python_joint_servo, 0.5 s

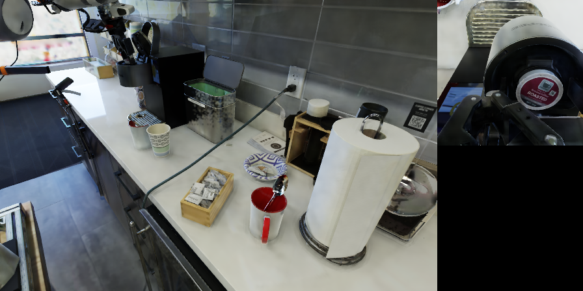R joints 28 31 19 -68 -19 106 44, 589 467 301, 20 1 -98, -5 100 0, 70. Camera 250 -591 534, 52 67 -53, 79 -61 1
arm.servo_j([0.484, 0.535, 0.338, -1.180, -0.332, 1.845, 0.770])
arm.gripper.move(0.070)

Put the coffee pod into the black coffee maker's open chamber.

arm.servo_j([0.479, 0.427, 0.353, -1.205, -0.306, 1.773, 0.760])
arm.gripper.move(0.088)
